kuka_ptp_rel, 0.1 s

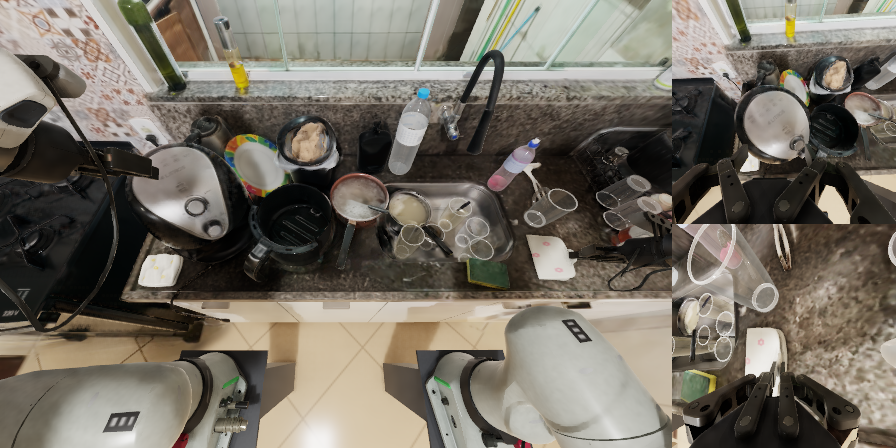R joints 105 -28 -165 -122 25 138 -72, 328 -732 43, 29 30 -91, -12 -93 -34, 9. L joints 4 -66 6 -163 2 126 8, 347 361 398, 49 -1 -87, -3 -100 0, 88. Camera 67 0 716, 49 0 -87, 0 -100 0

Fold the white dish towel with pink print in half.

R: PTP_REL {A1 -0.02, A2 0.06, A3 -0.01, A4 -0.07, A5 0.02, A6 0.00, A7 -0.04}
R: GRIP(0.2)
